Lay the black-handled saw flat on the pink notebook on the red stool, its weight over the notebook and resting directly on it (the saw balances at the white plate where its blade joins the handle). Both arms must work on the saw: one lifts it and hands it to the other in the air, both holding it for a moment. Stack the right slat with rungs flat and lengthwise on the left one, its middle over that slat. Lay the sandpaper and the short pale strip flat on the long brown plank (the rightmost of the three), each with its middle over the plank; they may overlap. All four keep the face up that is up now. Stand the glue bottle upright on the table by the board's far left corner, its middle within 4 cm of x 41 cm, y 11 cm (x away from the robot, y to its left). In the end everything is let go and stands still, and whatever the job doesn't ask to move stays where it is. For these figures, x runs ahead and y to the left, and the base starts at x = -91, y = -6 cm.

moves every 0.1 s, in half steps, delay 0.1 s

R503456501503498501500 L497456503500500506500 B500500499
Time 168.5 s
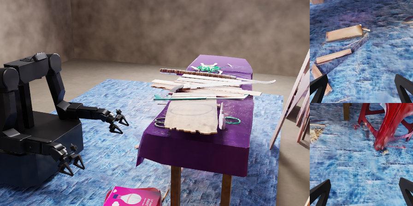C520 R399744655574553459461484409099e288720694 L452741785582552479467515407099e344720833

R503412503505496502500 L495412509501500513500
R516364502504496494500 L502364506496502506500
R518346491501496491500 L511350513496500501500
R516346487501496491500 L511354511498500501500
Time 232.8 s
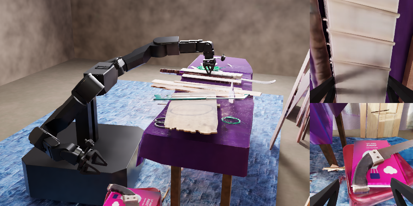C520 R443700589590537476474499403074e348689655 L592649803511599491468495405070e508600815

L510510510
L507516505
L504516501
L502512502
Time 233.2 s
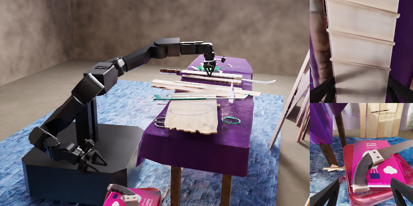C520 R443700589590537476474499403074e348689655 L593652805511599490469494405070e509601815

L502504500
L502508500
L502510502
L500514502
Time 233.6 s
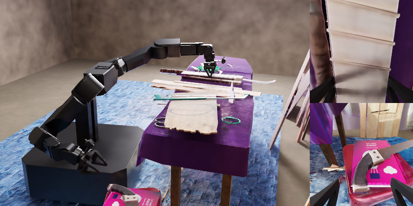C520 R443700589590537476474499403074e348689655 L593654804512599490469494405070e509602815

L500512502
L501508504
L499506504
L499506504
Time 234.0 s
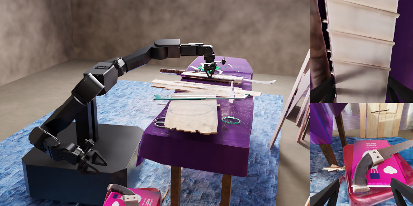C520 R443700589590537476474499403074e348689655 L594655804512599490468494405070e509603815

L499504504
L501502506
L501502506
L501502506
L501502504
L501502504
L501502504
L501502504
L501502504
hold
L501502504
L501502504
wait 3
L498502500500500500514
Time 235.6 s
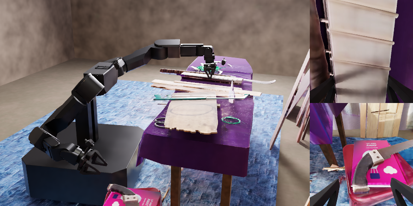C520 R443700589590537476474499403074e348689655 L593656804512599489468494405070e509603815

L497502496500500500510
L497502496502500502509
L497500494
L496456489
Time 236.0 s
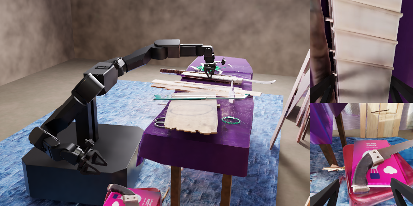C520 R443700589590537476474499403074e348689655 L594656805513599490470494405078e509603816

L495412485
L487410462
L478422439498500490500
L457466423502506498495
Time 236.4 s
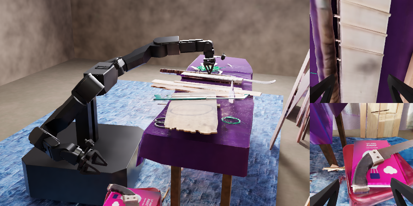C520 R443700589590537476474499403074e348689655 L591646803511599491473494404078e507599816

L446492429504506501495
L446494431506506499493
L446488429506508499500
L446488429504508499495
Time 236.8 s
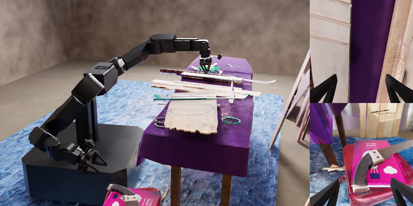C520 R443700589590537476474499403074e348689655 L583644791512599492475495403071e502595820

L446492431504506499500
L445492433504504501500
L445492433506504499500
L444492429504506499494
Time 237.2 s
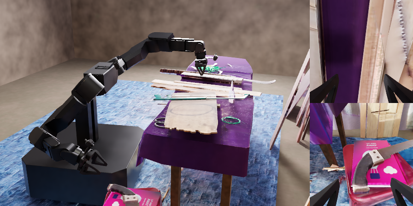C520 R443700589590537476474499403074e348689655 L575644780513599494477498403067e500592821

L442494427504506501494
L445492425504506501495
L445490421504506501500
L445490425505506503500
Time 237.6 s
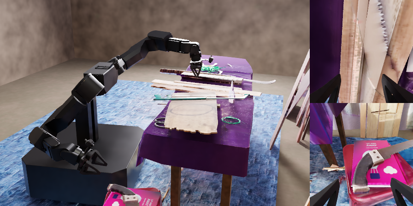C520 R443700589590537476474499403074e348689655 L566644769512599496479499402060e499589819

L443490425503506506500
L446490427503504506500
L446492427503504504500
L446492427503504504494
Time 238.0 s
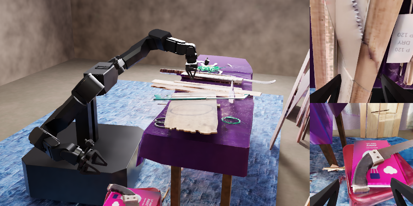C520 R443700589590537476474499403074e348689655 L557644757508600497481499402059e501586813

L444492429503504506494
L444494429503504506495
L444496431503504504500
L444500431503504506500
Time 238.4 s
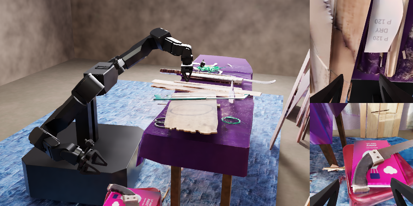C520 R443700589590537476474499403074e348689655 L548644745505600498484499401052e503583806

L444500431503504507500
L449506436505504505500e528512456
L454516448503504506500e530522462
L462524462501506508500
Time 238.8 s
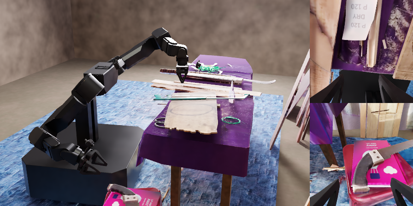C520 R443700589590537476474499403074e348689655 L540643734503600499486499401052e507583799

L476522480503504504500
L487524486
L484532489503506504500
L484522491505506503500
